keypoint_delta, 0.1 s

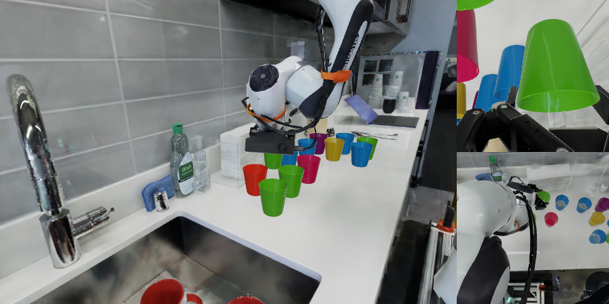R 146 261 826, 20 70 68, -95 -2 30, 77. Camera 375, -1 31 95, 100 4 0

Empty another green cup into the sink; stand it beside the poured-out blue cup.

R502435467462507502540511478
